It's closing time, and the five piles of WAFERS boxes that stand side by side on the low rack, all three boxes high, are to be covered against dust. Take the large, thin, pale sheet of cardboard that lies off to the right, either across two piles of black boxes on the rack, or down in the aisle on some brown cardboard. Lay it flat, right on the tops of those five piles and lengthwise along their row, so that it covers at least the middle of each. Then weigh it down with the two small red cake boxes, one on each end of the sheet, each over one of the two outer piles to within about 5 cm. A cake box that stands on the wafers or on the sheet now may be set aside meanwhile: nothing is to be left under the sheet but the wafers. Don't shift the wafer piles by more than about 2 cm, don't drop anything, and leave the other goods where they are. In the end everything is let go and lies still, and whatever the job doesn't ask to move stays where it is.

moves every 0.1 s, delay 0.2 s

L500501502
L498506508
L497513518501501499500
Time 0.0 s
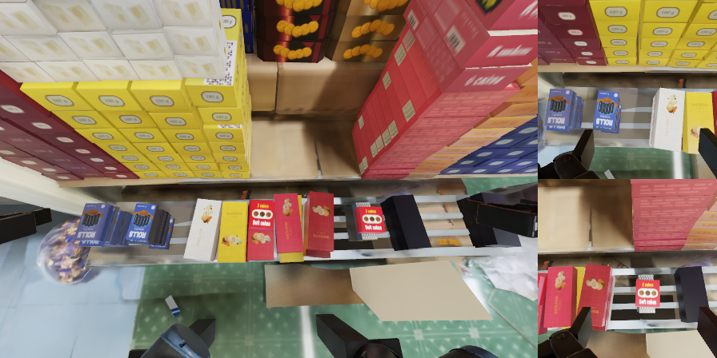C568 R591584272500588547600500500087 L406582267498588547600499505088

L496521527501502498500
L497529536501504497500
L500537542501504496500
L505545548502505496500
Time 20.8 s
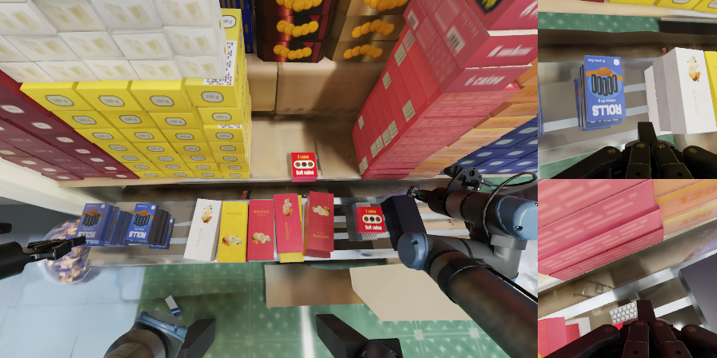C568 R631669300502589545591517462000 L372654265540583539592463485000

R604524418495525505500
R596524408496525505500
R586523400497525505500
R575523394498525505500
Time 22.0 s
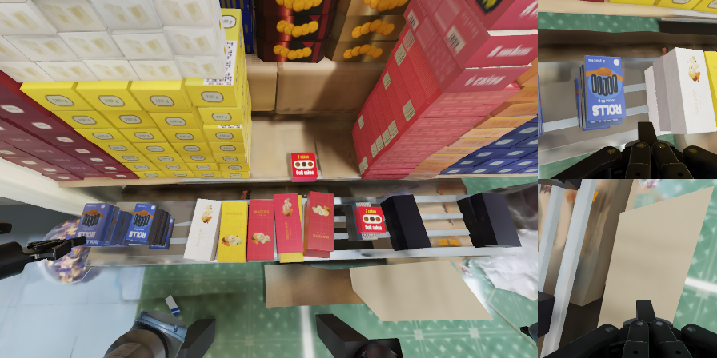C568 R701693193516595527521523405000 L372654265540583539592463485000

R496511438501513503500
R494509451501510502500
R495506464501507502500
R497503479501504501500
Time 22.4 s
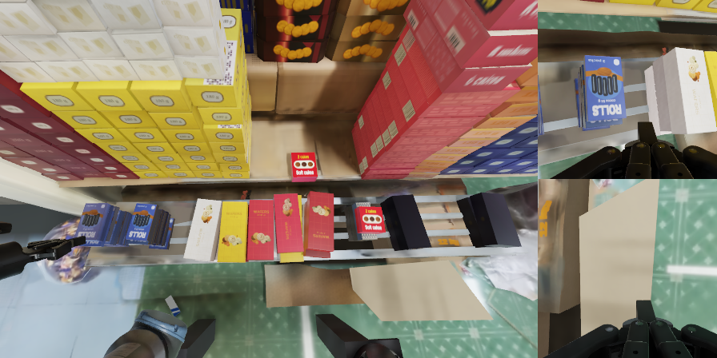C568 R700697171517595526505525403000 L372654265540583539592463485000

R499501491
hold
hold
hold
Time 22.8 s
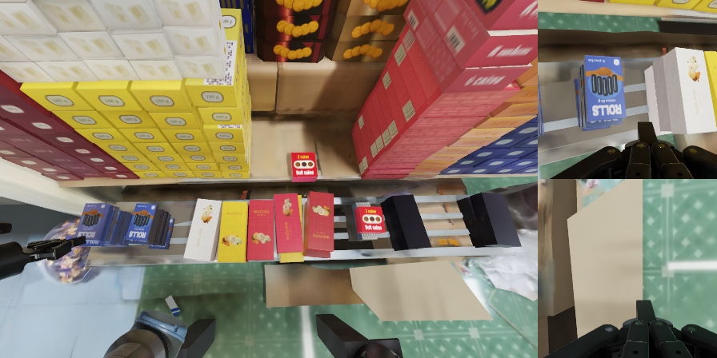C568 R699698163517595526500526403000 L372654265540583539592463485000

hold
R502503501
R506510502502500500500
R511521505505500501500
R516532507509499502500
R519544509511499503500
R520555510513498503500
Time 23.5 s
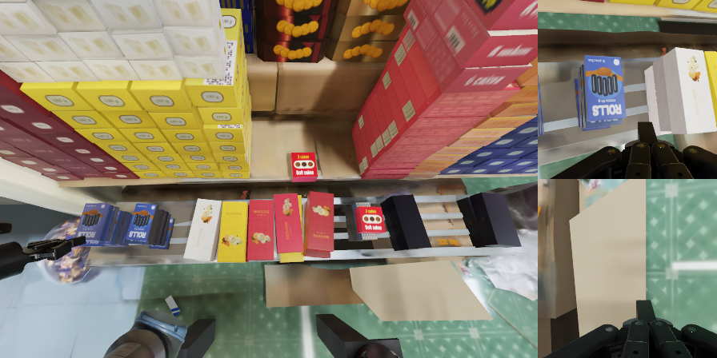C568 R702703164516594530500530405000 L372654265540583539592463485000

R518565510515499503500
R514573509516499502500
R508579508517500501500
R500583508518500501500
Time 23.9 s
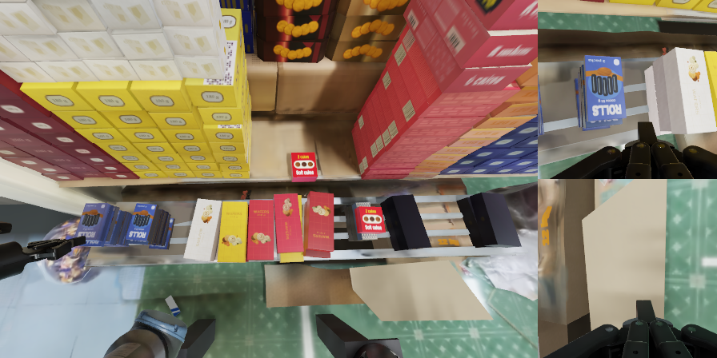C568 R708723168513588546500546411000 L372654265540583539592463485000

R492585508519501501500
R484584507519501500500
R476580507518501499500
R470573507516502498500
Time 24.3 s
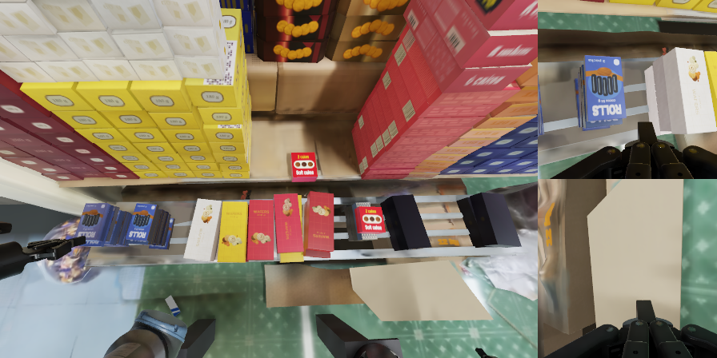C568 R708754171512575565500565424000 L372654265540583539592463485000

R467565508515502499500
R466555508513503499500
R469544507511502499500
R475532506508502498500
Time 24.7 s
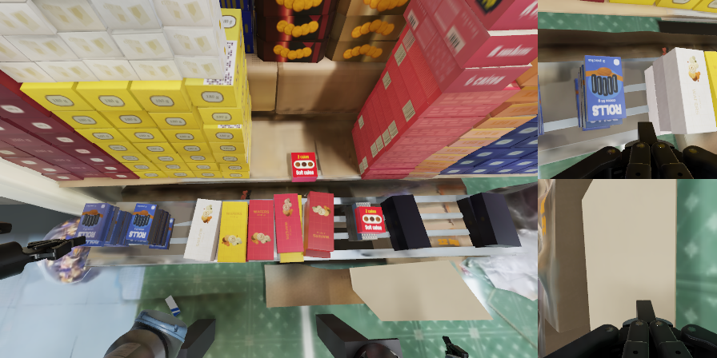C568 R696782174515559580499581441000 L372654265540583539592463485000

R485519503505501499500
R493508501
R498502500
hold
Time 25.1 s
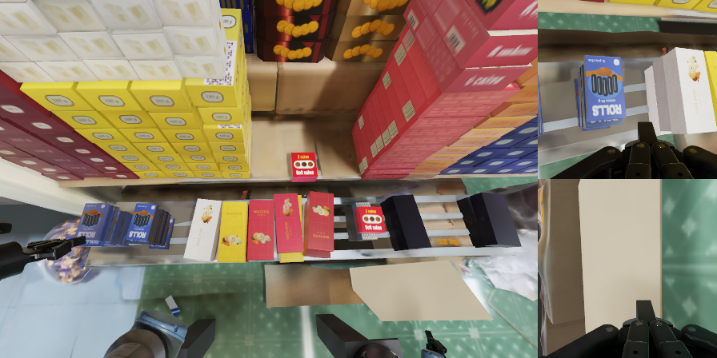C568 R689791176518552583499585447000 L372654265540583539592463485000

hold
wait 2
R501502502502500500534
R502504504503500500534
R503508507506500500540
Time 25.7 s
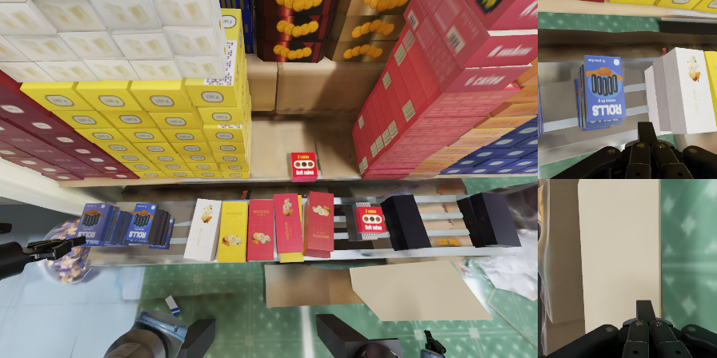C568 R689791176518552583499585447000 L372654265540583539592463485000

R503509509506500500540
R504510510507500500538
R504509510507500500525
R504509510507500500513
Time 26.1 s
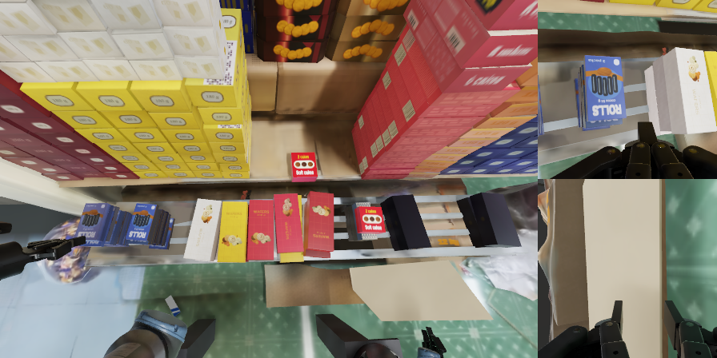C568 R690793178518546587500588453044 L372654265540583539592463485000

R503508510507499500500
R503508511506499500500
R503508511506500500500
R503508513504500501500
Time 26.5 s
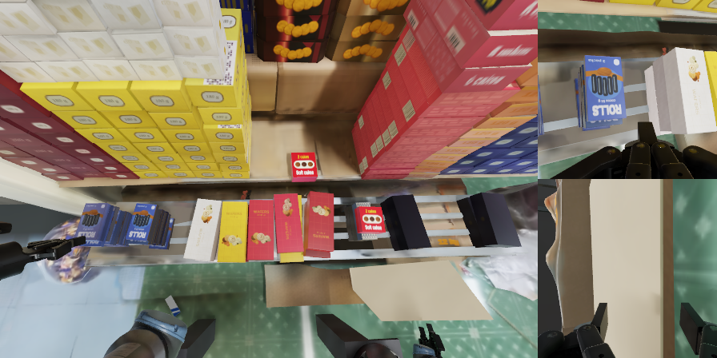C568 R692797182518539591500592461063 L372654265540583539592463485000

R503507513503500501500
R503506514
R502506515
R502505515
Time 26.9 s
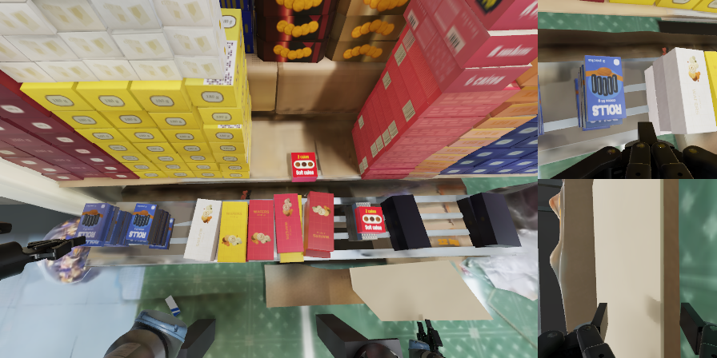C568 R693799186518534592500594465063 L372654265540583539592463485000

R502505515
R502500512500500500493
R501494510500500500493
R500485505500500500481
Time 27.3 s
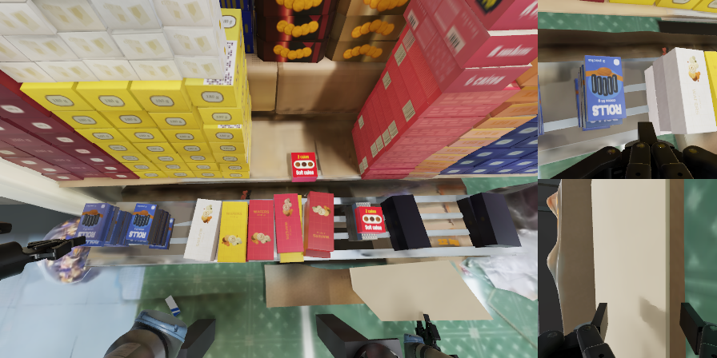C568 R694801191518534593500594466063 L372654265540583539592463485000

R501479502500500500487
R502476500500500500476
R502476500500500499486
R501476501500500500475
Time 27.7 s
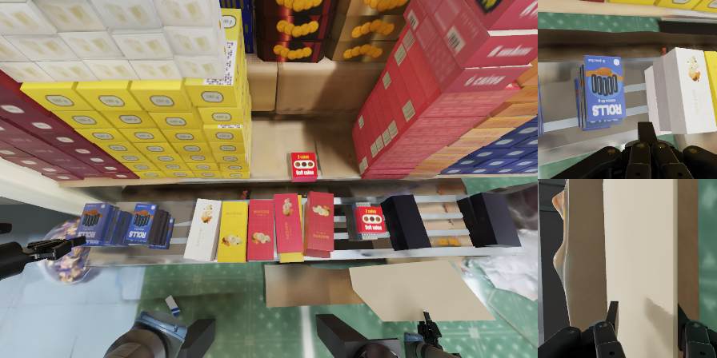C568 R694796193518534593499594466044 L372654265540583539592463485000

R501475501500500500485
R501475501500500500476
R501476500500500499487
R501475498499499500481
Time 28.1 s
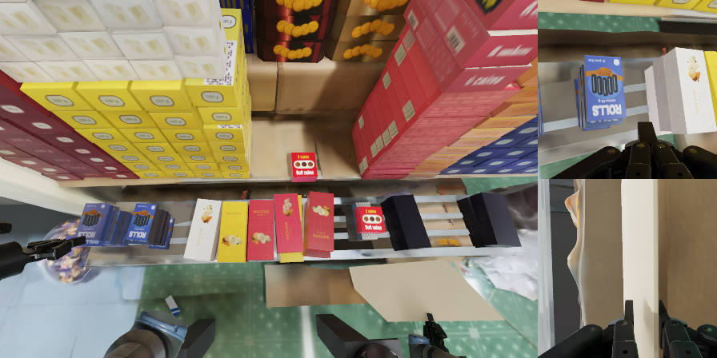C568 R694786193518534593499594466018 L372654265540583539592463485000

R501473496498499500492
R502471492496499500493
R501471489495499499495
R501474489495498499495
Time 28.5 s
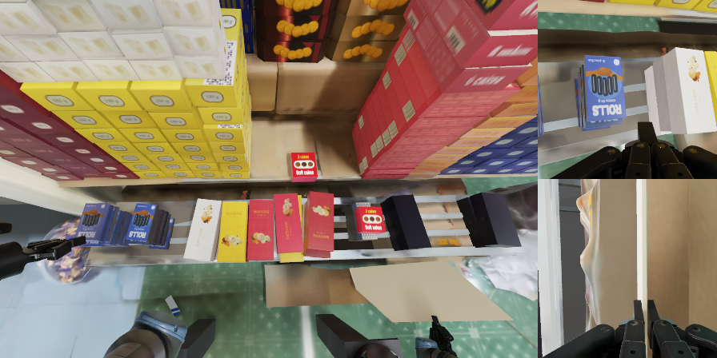C568 R694778192517535592500594465005 L372654265540583539592463485000

R501478491496498500495
R502487495
R501494498
hold
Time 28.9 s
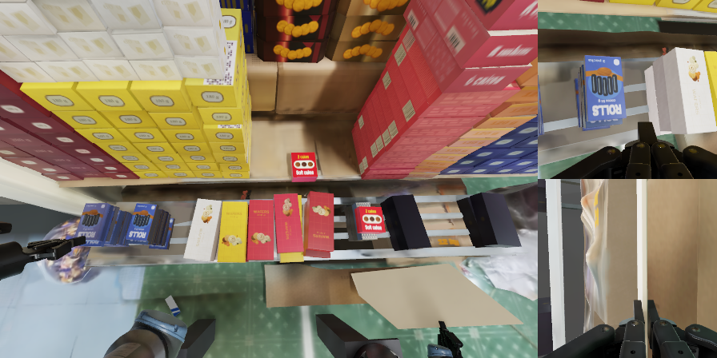C568 R694770189515540590501591460005 L372654265540583539592463485000

hold
hold
hold
R500487500
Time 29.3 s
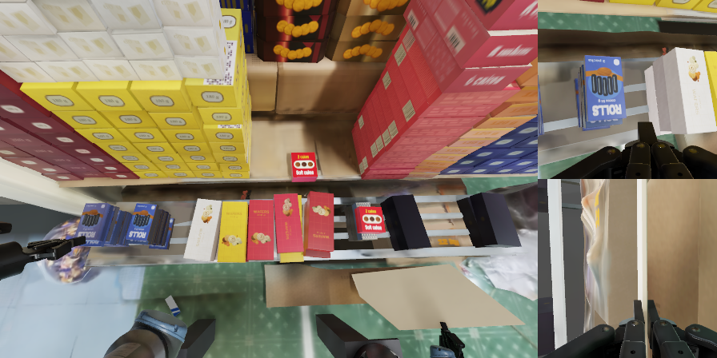C568 R694769189515540590501591459005 L372654265540583539592463485000

R500474500498500499495
R500452500496500499495
R500441500495500499495
R500433501495500500495
R500435501495500500495
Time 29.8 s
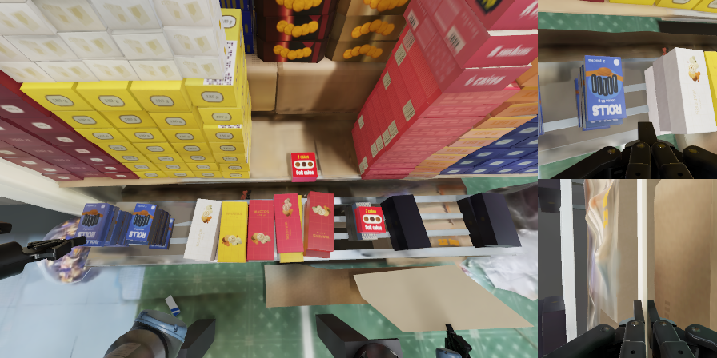C568 R693758189515543589501590456005 L372654265540583539592463485000

R499435501494500500495
R499435500494500499495
R499434500495500499495
R500434501495500499495
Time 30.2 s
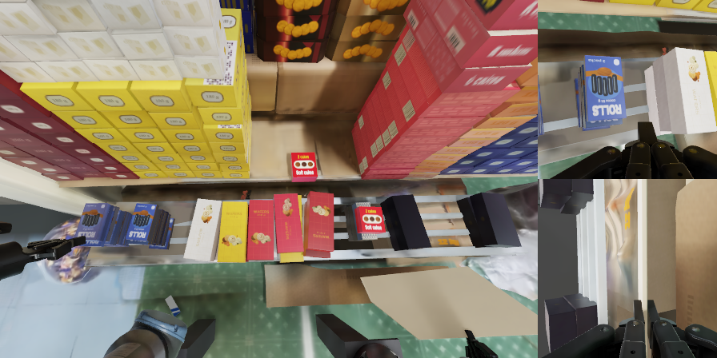C568 R693734189515549586501587450005 L372654265540583539592463485000

R499434502495500500495
R498435503495500500495
R495437506495500500495
R493440510495500500495
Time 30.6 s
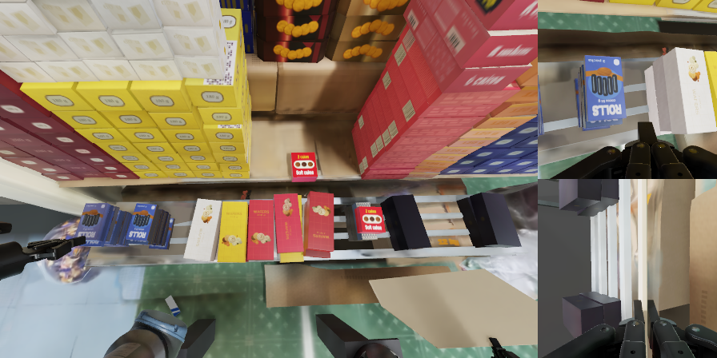C568 R692708189515555582501583444005 L372654265540583539592463485000

R489443517495499500495
R487445521496499500495
R482448527496500499495
R480450531497500499495
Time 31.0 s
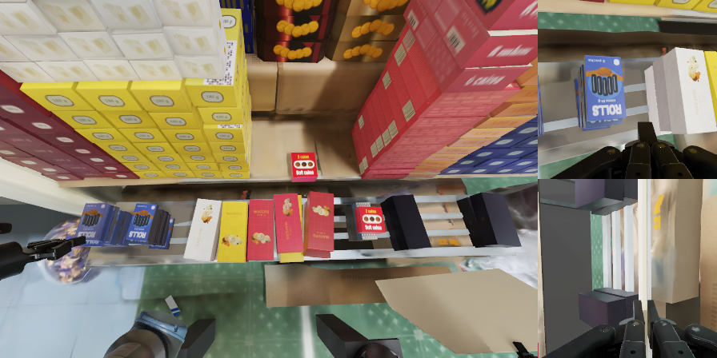C568 R690689193515559579501580440005 L372654265540583539592463485000

R476453536497500499495
R475454538497500500495
R474456540496500500495
R475455540497500500495
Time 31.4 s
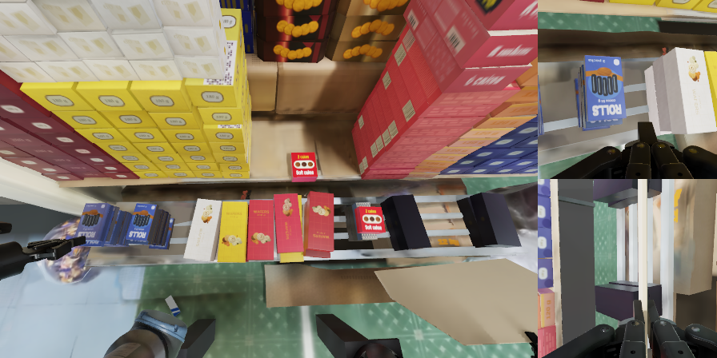C568 R681669207515563576501577436005 L372654265540583539592463485000

R474455541497500500495
R473455540497500500495
R473456540496500499495
R474456540497500499495
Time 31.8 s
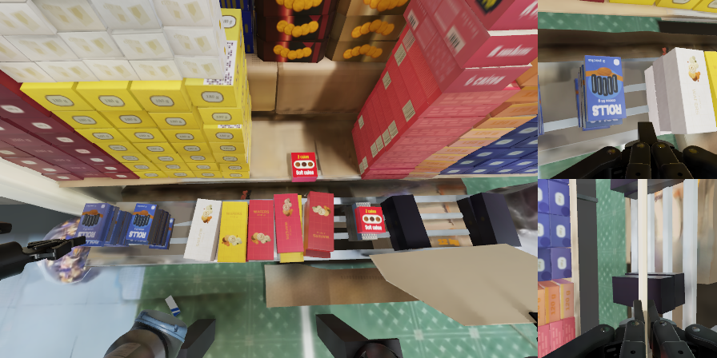C568 R673655219515566574501575433005 L372654265540583539592463485000

R474456541497500500495
R474455540497500500495
R474454540497500500495
R474454540497500499495
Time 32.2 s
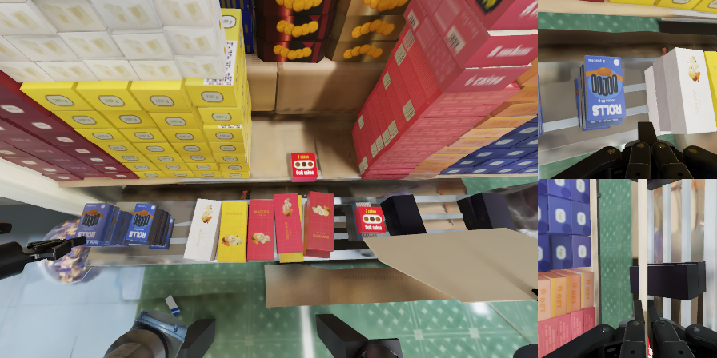C568 R663639234515569571501571430005 L372654265540583539592463485000

R474454541497500500495
R474454541497500499495
R478461535
R482468529498500500495
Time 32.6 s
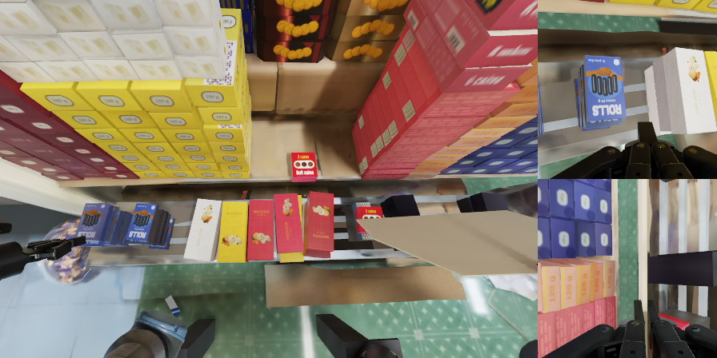C568 R653621251516572567501568427005 L372654265540583539592463485000

R491482515
R496491507
hold
hold
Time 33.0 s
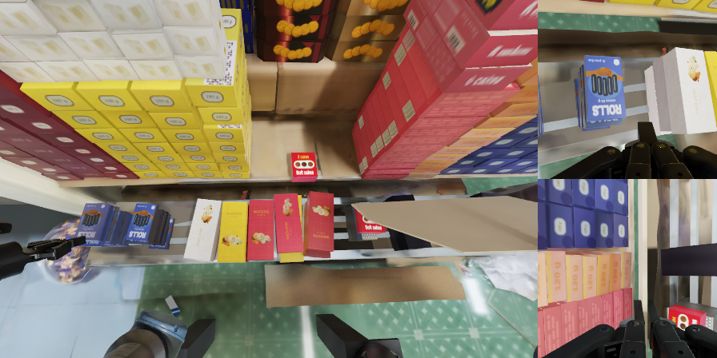C568 R648613258516574566501567425005 L372654265540583539592463485000

hold
R498500501
R494502504499499501495
R486504509498500503495
R479507513496500505495
R471508517495501506495
R464510518493500507495
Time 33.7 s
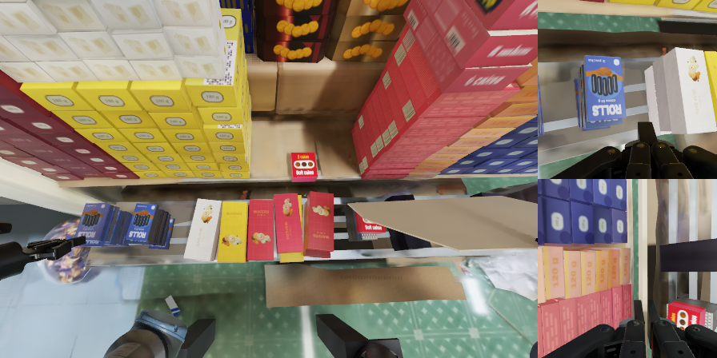C568 R645614260514575565500565424005 L372654265540583539592463485000

R457511520493501507495
R452512519491501507495
R447513518491501506495
R443513515490501505495
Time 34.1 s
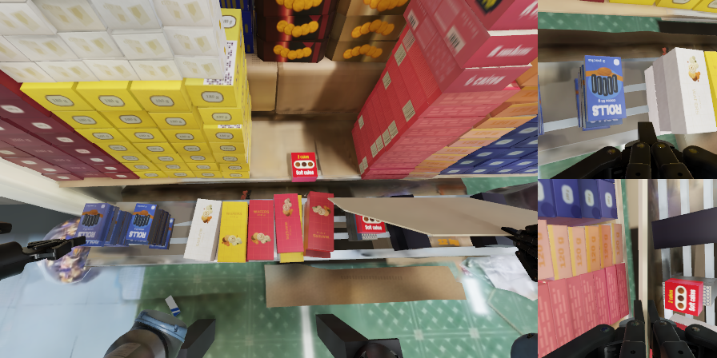C568 R632618267507581558494558419005 L372654265540583539592463485000

R440512512490502503495
R439511508490502501495
R439509505491502499495
R439507501492502498495
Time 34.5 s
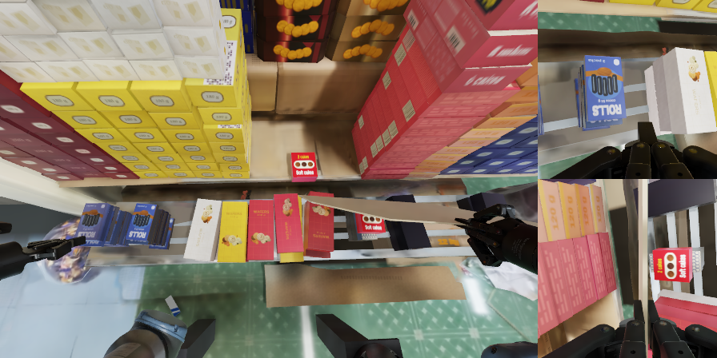C568 R611623272504588547489547412005 L372654265540583539592463485000

R440505498494502496495
R441503495496501495495
R444500493498500493495
R446497492500500493495
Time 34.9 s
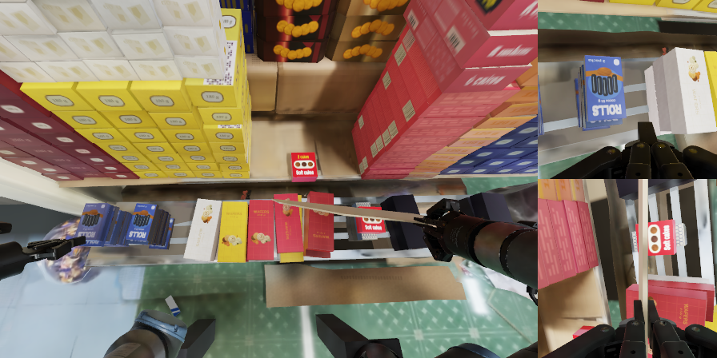C568 R586626272509592538488538408005 L372654265540583539592463485000

R449495491503500493495
R451494490506499494495
R454492489507498494495
R456490489508497495495
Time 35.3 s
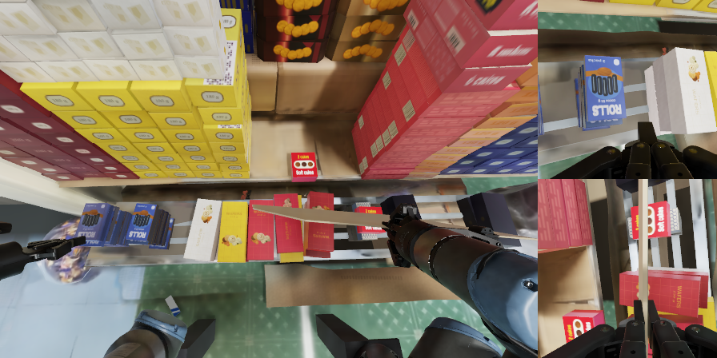C568 R569625270516591539492540409005 L372654265540583539592463485000

R459489490509497497495
R462488490510497498495
R466488490510497499495
R469489491509496500495
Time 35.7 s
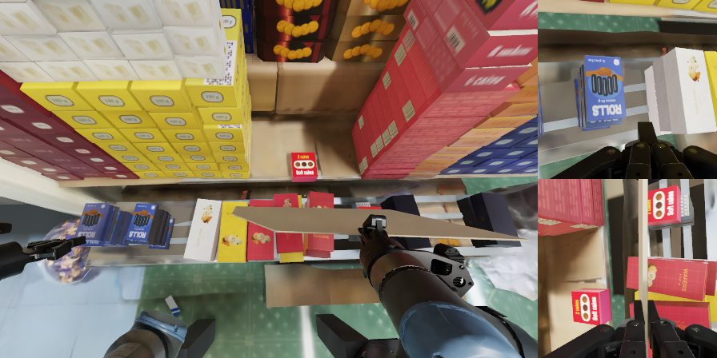C568 R553622266519585548497550413005 L372654265540583539592463485000

R474490492507496501495
R479492493506497501495
R484493494505498501495
R490496497503499500495
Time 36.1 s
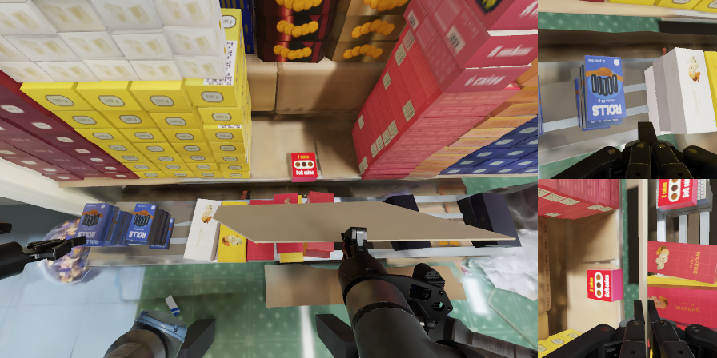C568 R542618262517579559501559419005 L372654265540583539592463485000

R496498499
hold
hold
hold
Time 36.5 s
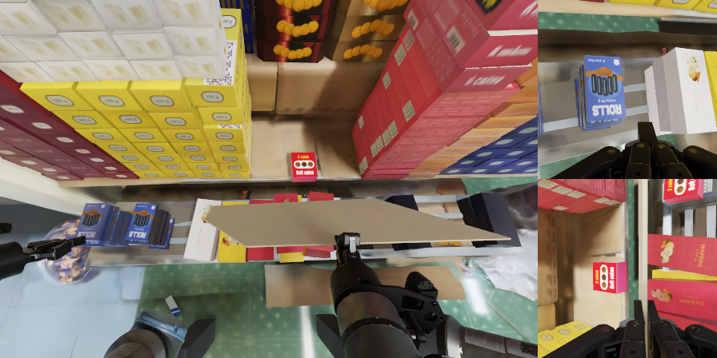C568 R539617261516578561502561421005 L372654265540583539592463485000

hold
R495503500501500500495
R483513501503501499495
R467528501506503498495
R454544500509504496495
R447556496512504496495
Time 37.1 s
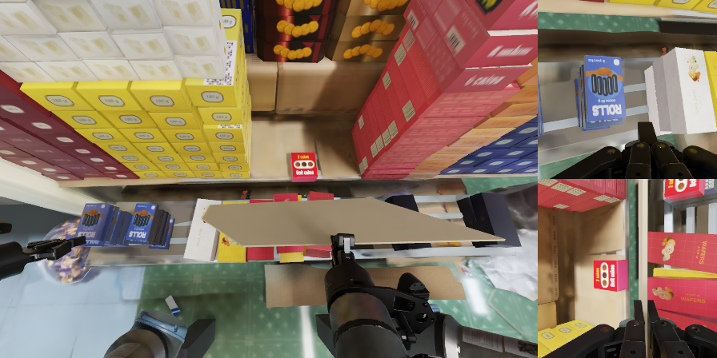C568 R536619262517576562502563422005 L372654265540583539592463485000

R445565492515503497495
R449570487517501498495
R456570484519499500495
R466567482518497501495
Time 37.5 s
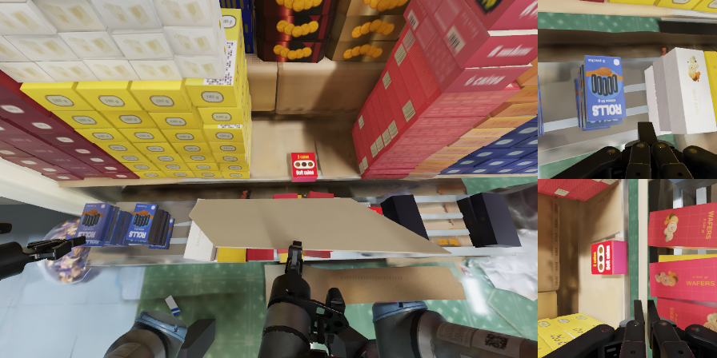C568 R517640260523565573501574433005 L372654265540583539592463485000

R475559483517496503495
R483549486515495503495
R490536490512495503495
R495522494507497502495
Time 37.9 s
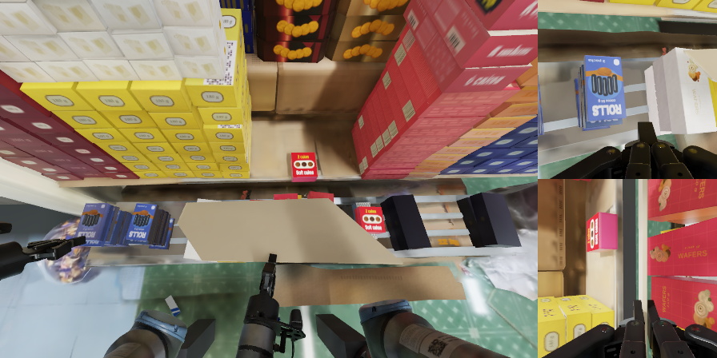C568 R503665253518545587501589454005 L372654265540583539592463485000

R499509497503499501495
R500502499
hold
hold
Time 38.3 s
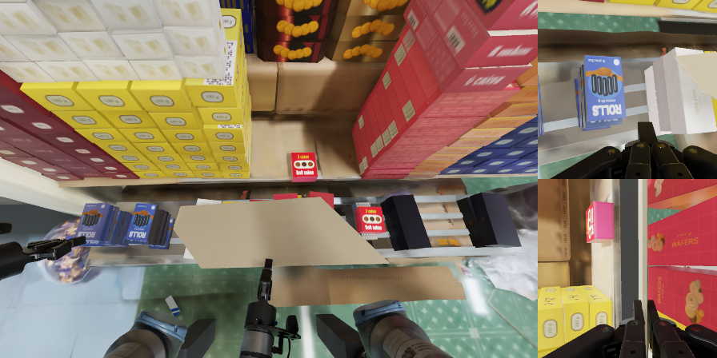C568 R502671252515540590501591459005 L372654265540583539592463485000

hold
R500503500
R500507500
R500512500502499500495
R500515501
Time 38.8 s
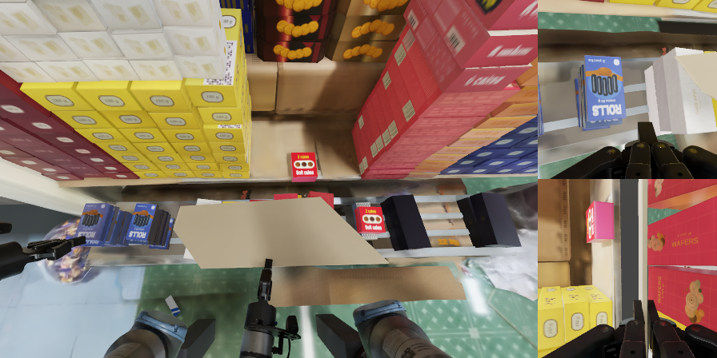C568 R502671252515540590501591459005 L372654265540583539592463485000

R500516501503500500495
R500516501
R501516500503501500495
R500516500
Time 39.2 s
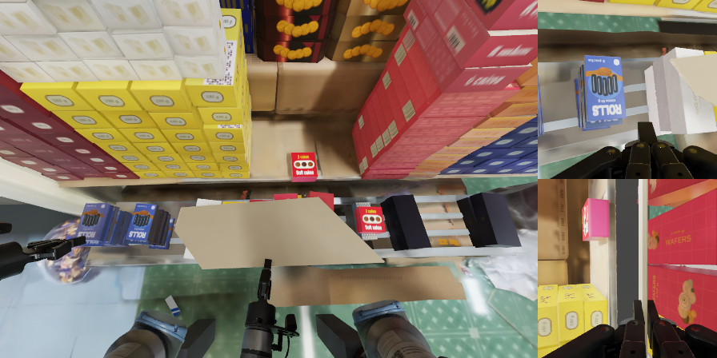C568 R502676252515538591501592462005 L372654265540583539592463485000

R500516500503500500495
R499516500
R500515500502500500514
R500514500
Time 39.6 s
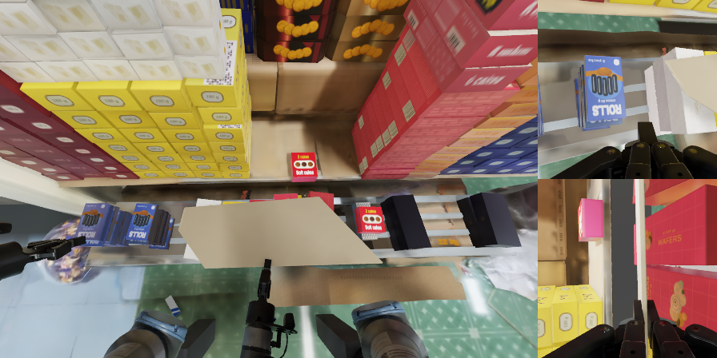C568 R502682252515535592501594465005 L372654265540583539592463485000

R501513501501500500516
R500513501500500500507
R500512501500500500515
R501512501500500500512
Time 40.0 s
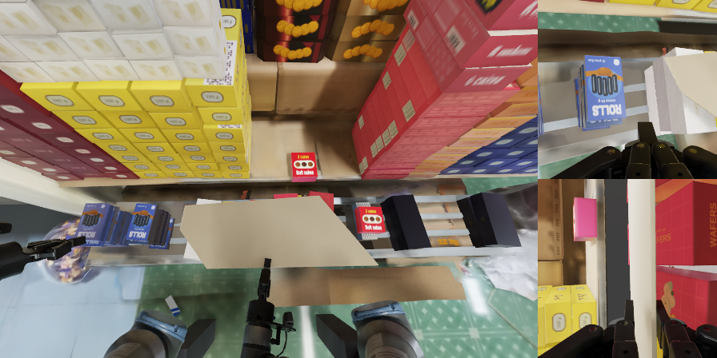C568 R502687252515534593501594466020 L372654265540583539592463485000

R501512501500500500524
R501512501500500500513
R502512501500500499522
R501513501500500499512
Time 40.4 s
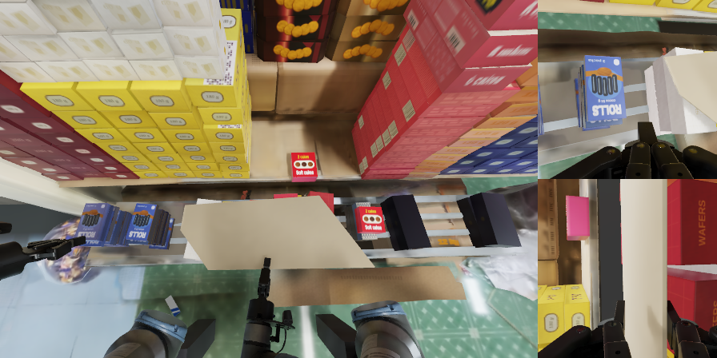C568 R502692252515534593501594466044 L372654265540583539592463485000

R501515501500500500516
R501516502500500500507
R501516502500500500511
R501516502500501500506
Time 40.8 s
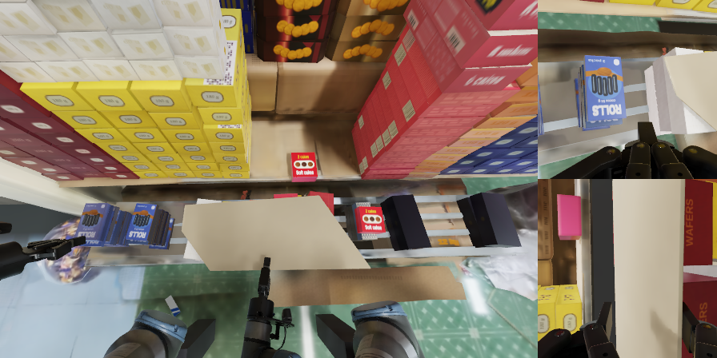C568 R502697252515534593501594466061 L372654265540583539592463485000

R500512499500501500508
R500509497
R500502491
R499498487
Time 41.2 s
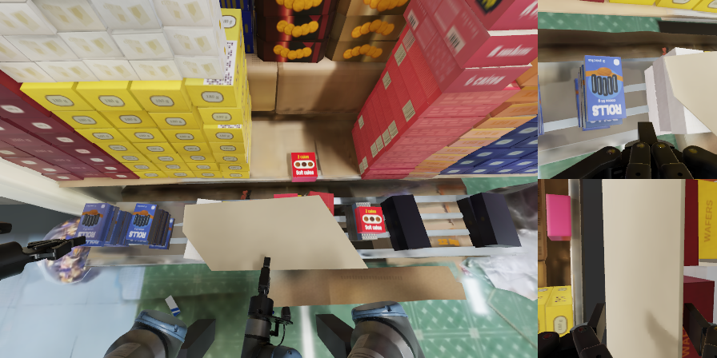C568 R502702253515534593501594466068 L372654265540583539592463485000

R498495485
R497495485
R498494485
R498494484
